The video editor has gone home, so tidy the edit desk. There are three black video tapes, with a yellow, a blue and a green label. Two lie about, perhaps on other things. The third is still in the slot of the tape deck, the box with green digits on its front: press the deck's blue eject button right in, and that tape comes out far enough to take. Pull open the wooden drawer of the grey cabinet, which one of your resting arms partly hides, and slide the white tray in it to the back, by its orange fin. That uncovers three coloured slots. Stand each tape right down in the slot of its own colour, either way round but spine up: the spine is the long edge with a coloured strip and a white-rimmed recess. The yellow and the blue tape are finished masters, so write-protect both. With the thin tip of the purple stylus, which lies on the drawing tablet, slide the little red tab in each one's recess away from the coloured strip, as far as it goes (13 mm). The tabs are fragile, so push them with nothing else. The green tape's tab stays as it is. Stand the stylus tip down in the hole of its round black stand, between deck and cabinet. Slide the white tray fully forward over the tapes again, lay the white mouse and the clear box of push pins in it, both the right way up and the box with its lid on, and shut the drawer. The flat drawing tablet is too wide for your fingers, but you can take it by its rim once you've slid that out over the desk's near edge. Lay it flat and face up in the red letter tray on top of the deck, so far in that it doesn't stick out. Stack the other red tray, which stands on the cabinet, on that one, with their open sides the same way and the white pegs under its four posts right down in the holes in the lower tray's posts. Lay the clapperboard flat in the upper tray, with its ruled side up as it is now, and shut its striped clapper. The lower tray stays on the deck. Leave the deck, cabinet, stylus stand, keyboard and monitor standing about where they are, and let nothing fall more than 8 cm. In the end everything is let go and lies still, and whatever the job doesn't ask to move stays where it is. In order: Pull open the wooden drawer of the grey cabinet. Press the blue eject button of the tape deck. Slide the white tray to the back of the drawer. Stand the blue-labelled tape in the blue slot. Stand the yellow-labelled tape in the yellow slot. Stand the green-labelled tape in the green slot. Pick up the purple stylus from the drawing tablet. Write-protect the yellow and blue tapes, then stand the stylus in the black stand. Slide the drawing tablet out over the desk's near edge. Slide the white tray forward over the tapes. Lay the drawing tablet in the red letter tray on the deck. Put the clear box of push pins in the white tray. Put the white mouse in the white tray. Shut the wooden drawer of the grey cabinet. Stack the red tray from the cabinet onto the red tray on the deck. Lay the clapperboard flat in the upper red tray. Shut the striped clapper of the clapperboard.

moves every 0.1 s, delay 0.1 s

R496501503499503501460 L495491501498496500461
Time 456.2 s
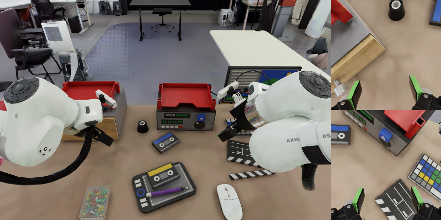C539 R556626373481585550578483560087e604516251 L445631371516587546584512448087e401517249

R493502506498505501460 L489482502496492499461
R486504512497509502460 L476464505493483499463
R483505516497513503460 L468455505490476498473
R480506517497513503460 L460481507487472499483
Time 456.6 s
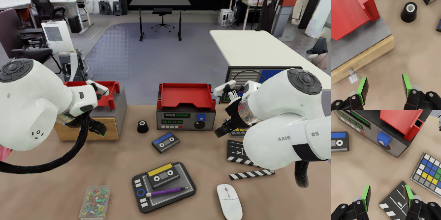C539 R551627377484586549586488549056e601517255 L436619373509591540595505469055e401517247

R481506516497513503460 L459514508485469498492
R482505516496513503460 L471541514489478499500
R482505516496513503461 L486539518495489500500
R481505517496513503471 L498527513499496500500
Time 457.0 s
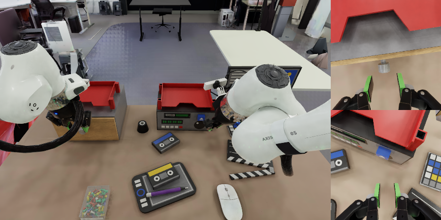C539 R543630383488588547595496532020e597518265 L424630377500597526600500500047e404517253

R481506517497513503480 L498521509
R487506519498510502489 L499509506500500500460
R492505522499506501500 L499503502500499500460
R498503521 L500498501501499500460
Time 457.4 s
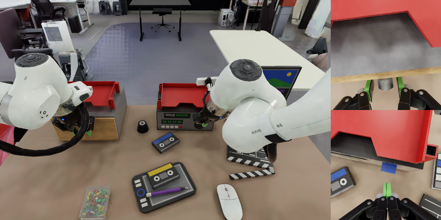C539 R538632391492589545598500518000e597520275 L424636379500597526600500501035e405517261

R499501518 L500498500500500500465
R500500514 L497499500500500500474
R500499513 L497499500500500500474
R500499509 L497499493500500500474
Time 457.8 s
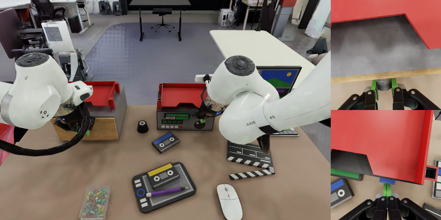C539 R538633396492589545599500517000e597522280 L424635379500597526600500501025e405517260

R500499505 L498499487
R500497494 L498499471
R499496486 L498499461
R494495472499503500540 L498499455
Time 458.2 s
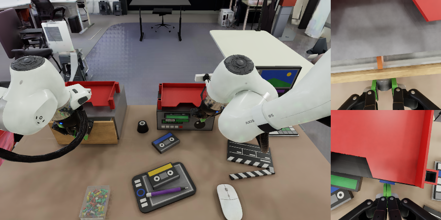C539 R538633394492589545599500517000e597522279 L424635370500597526600500501025e404517252

R489494465498507501540 L498499455
R474501472494519502540 L499499457
R462506483491529503540 L499499456
R452510494490533502540 L499498463
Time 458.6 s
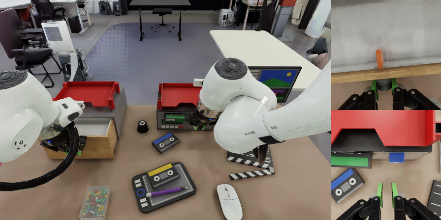C539 R528633382500592538599504490028e593522277 L424635352500597526600500501025e402519234

R451510496490534503540 L499498470
R453510494490534503540 L499498481
R452509493489534503534 L500498487
R458508495490530503525 L500498494
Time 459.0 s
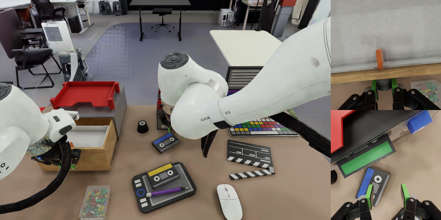C539 R508638379510597520581504441063e585530291 L424635342500597526600500501025e399522223

R463506497492525502516 L500498498
R476503498495517502508 L500498500500500500514
R484502498496510501500 L500498500500500500514
R495500499499505500500 L500484500500500500514
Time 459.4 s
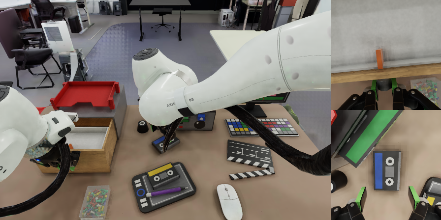C539 R497640378511599509562500421079e578537299 L424635342500597526600500501031e399523220

R499500500 L500471499500500500508
L500459510497500500486
L501459522493500500486
L501475535490500500489
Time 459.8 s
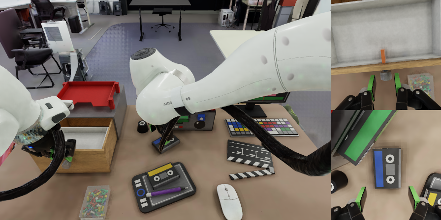C539 R496640378512599508561500420079e577538299 L424620345500597523600500501027e399523220

L501492538490500500500
L501503522495500500500
L501500507
L500498496
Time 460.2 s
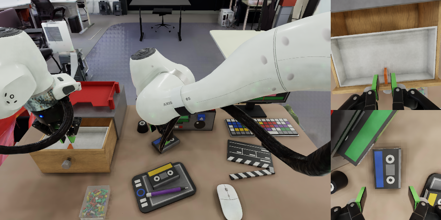C539 R496640378512599508561500421079e577538299 L424618356500599514600500501025e401518234

L501499497
L502501500
L502501501
hold
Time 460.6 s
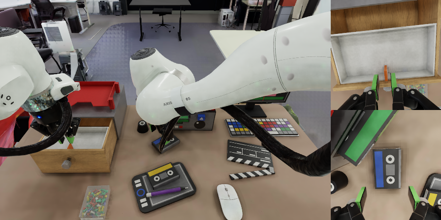C539 R496640378512599509561500421079e577538299 L424618355499599514600500501025e400519233

hold
hold
hold
R500506500 L500510499
R500511500 L499521499
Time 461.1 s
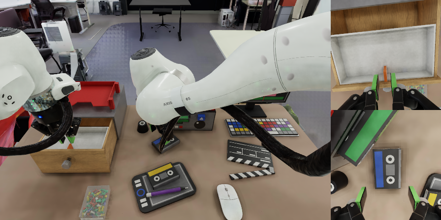C539 R497640378512599508561499420079e577539300 L424619355500599514600500501025e401518234

R499524500500499501500 L499528499
R499531501 L500525500500501500500
R499527501 L500513500500501500474
R498517501 L500504501500501500474
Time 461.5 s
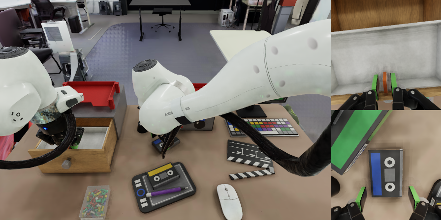C539 R497651378511599508561500421079e576540301 L424629354500599514600500501022e401518237

R498506500500500501460 L499498501500500500478
R499503500499500501460 L499498500500500500487
R500502501499500500460 L499499508500500500492
R499500500500500500460 L499499516500500500492
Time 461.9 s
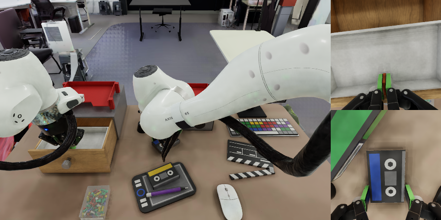C539 R497652378511599508561500421062e576541302 L424629355500599514600500500007e402518241

R499500500500500500460 L498499536500500500492
R499501500500500500460 L498499548
R500490501500500500460 L498499551
R500479501 L498499546
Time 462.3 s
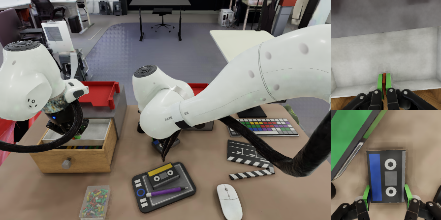C539 R496652378511599508561500421062e576540301 L424629372500599514600500500007e403517253

R497461491498498504490 L498499531
R494451481495496508490 L498499521
R492448468492493515490 L498499507
R490450460489490520490 L498499501
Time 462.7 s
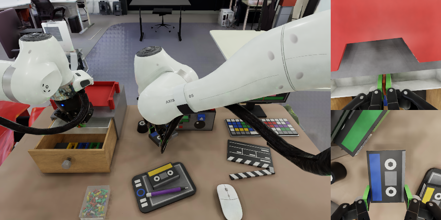C539 R493633371499600503566503425062e581533294 L424629381500599514600500500007e404518263

R488455458490489522490 L498499500500500500516
R488456460492489521490 L498499500500500500516
R488463468498488520490 L500482499500500499516
R490469475503487519490 L503465498500500499507
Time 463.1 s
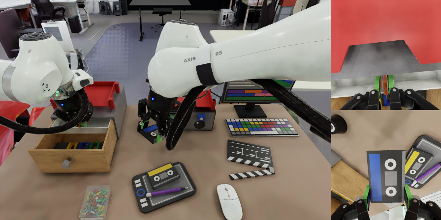C539 R487614356469595490575517436062e589524280 L423627382500599515600500501024e404518261

R493481485510485518490 L527459490500500489510
R493487491513484517490 L549468484500500479510
R495495501520484516490 L561478482501500473508
R495499506524484516490 L559477483502500473500
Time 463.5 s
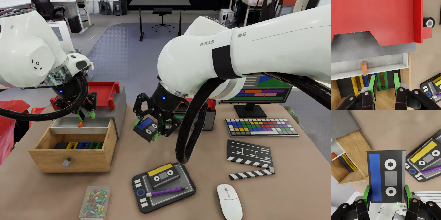C539 R484608353449586498580547463062e591519268 L440612376524596515597476501034e402517253

R496503508524486516490 L562476482502500472500
R496503507523486515490 L563476482502499472500
R497500507516490511490 L554480485502499475500
R498500504511494507490 L546482487502499479500
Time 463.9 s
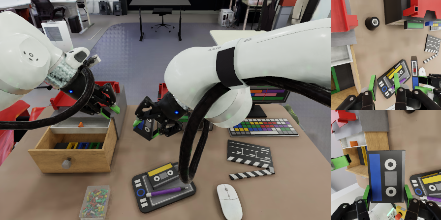C539 R483609356432572512573569495062e592519263 L466601369559579517580440501034e400517247

R498500501505497503490 L529488492501500486500
L519492496501500491500
L506497499500499496500
L502500500
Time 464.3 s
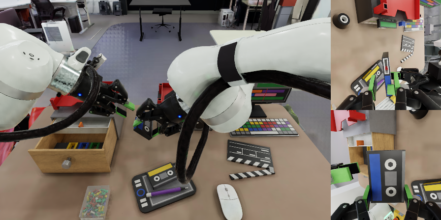C539 R483609357430570514571571500062e591519263 L474597366569570518571429501034e398517245

hold
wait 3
L508507501
L515514503501500500500
L520520505
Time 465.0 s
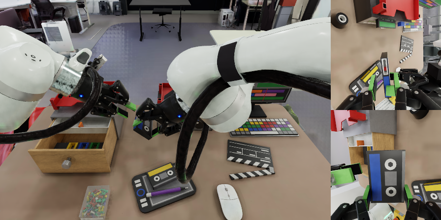C539 R483609357430570514571571500062e591519263 L477600366569570518571429501034e399517247

L519518506
L511508504501501500466
L504502502501501500466
L499499500500500500469
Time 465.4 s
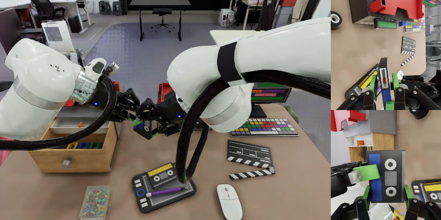C539 R483609357430570514571571500062e591519263 L482605368569570519571430500021e401517252

L499500500500500500479
L499500500500500500484
L499500500500500500484
R500500500500500500517 L499500500500500500484
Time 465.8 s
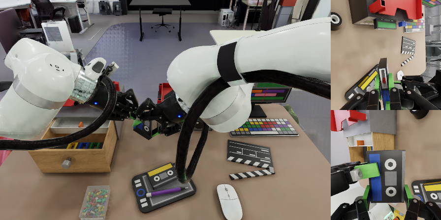C539 R482609357430570514571571500062e592519263 L482605368569570519571430500016e401517252

R501499500500500500517
R509491498500500500517
R518483496500500500512
R527474491498504497500 L494500499500500503490
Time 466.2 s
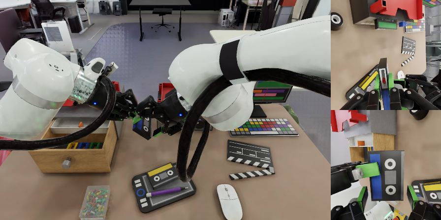C539 R486605357430570514571571501079e592518258 L482605368569570519571430500016e401517251

R529471488495508495500 L486500500500500506490
R518482486492514490500 L467501500499500512490
R506495491493512491500 L476500499499500509490
R498503492492515489500 L469500499499499512490
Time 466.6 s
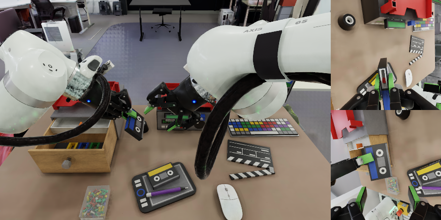C539 R493597351440578517576562483079e593518245 L472605368560578518579439500016e400517249

R500501497493513492500 L484501499500500508490
R501497492491517487500 L460502500499499516490
R500497488488521487500 L443502499499500522490
R501498492492516488500 L455500500499499517490
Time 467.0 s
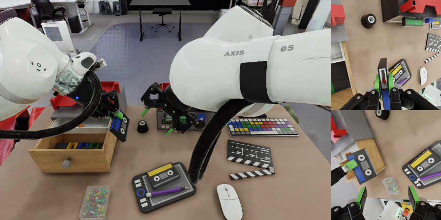C539 R493597349457589518576546455079e590518243 L456606368540590518591459500016e400517245

R499499492492517488500 L459498499499500515490
R502503491488523486500 L448505500500500522490
R499510488487522484500 L434503502500499525490
R497516490489519487500 L446498500500500521490
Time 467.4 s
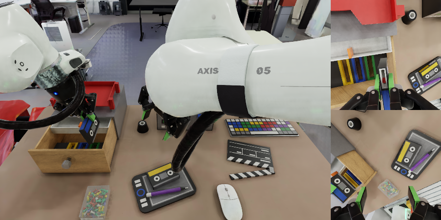C539 R493597344480597513566523428079e587519248 L433607368514597518599486500016e401517242

R499534494491516490500 L468500499499500514490
R497541494493513491500 L479501501500499509490
R498553495495510493500 L493500501500500503490
R498559498496508496500 L498500501
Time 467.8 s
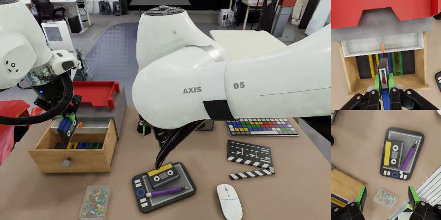C539 R493614341496600504551506414079e589521267 L423607368500598518600500500016e402517240

R498561499497506497500
R497553497498505497500
R497532498499503497500
R499522500
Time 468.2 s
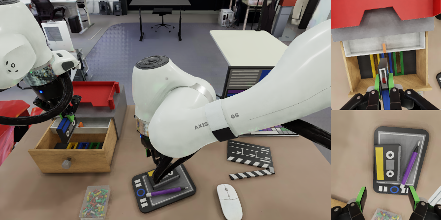C539 R493636340500600500545500410079e593526288 L423607368500598518600500500016e403517240

R499507501
R498502498
hold
hold
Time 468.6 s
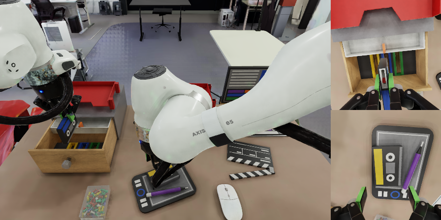C539 R492638340500600500544500410079e592527290 L423607368500598518600500500016e403517241

hold
L501507501
L502515501
L502530501
L501539501
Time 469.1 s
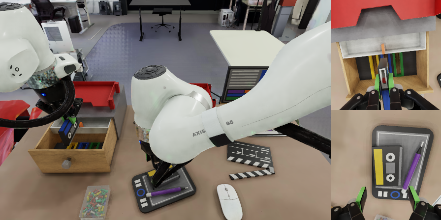C539 R492638340500600500545500410079e592527290 L424613368500599517600500500016e403517243

L500542501
L500540501
L499527500
L499515500
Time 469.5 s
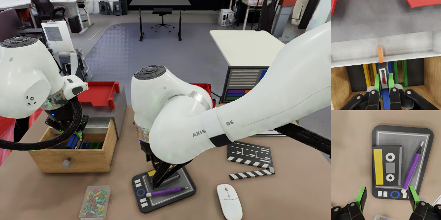C539 R492638340500600500545500410079e592527290 L424629368500599517600500500016e403517249

L499507501
L499508500
L499511500
L499509500
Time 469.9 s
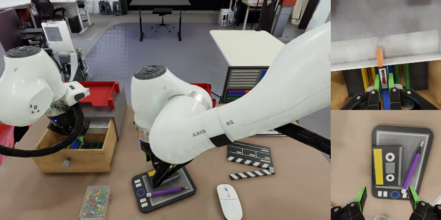C539 R492638340500600500545500410079e592527290 L424632368500599517600500500016e404517251

L499509500
L499511500
L500514500
L500512500
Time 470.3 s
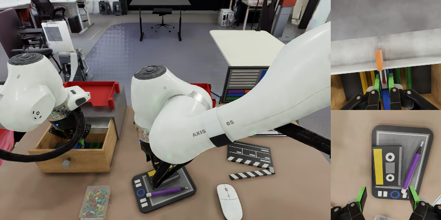C539 R492638340500600500545500410079e592527290 L424637368500599517600500500016e404517253

L500506500
hold
hold
hold
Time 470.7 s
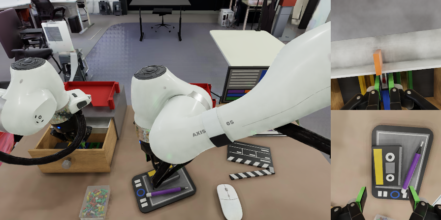C539 R492638340500600500545500410079e592527290 L424638368500598517600500500016e404517255

hold
hold
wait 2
R500505501 L500501499500500501514
R500511501 L500500499500500501511
